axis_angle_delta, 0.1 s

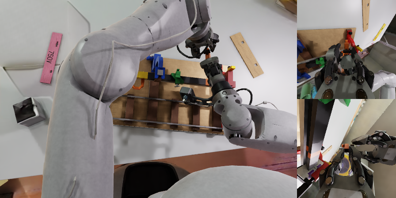R 454 -112 149, 90 9 -43, 35 47 81, 13. L 493 -103 161, 0 -50 -86, 2 -86 50, 31. Camera 155 195 868, 23 -14 -96, -3 -99 14

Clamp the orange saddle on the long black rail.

right position: 0.0 0.0 0.0; rotation: 0.94 0.31 -0.16 0.2; gripper: 0.0
left position: 0.0 0.6 1.1; rotation: -0.04 -0.46 -0.89 1.0; gripper: 3.1
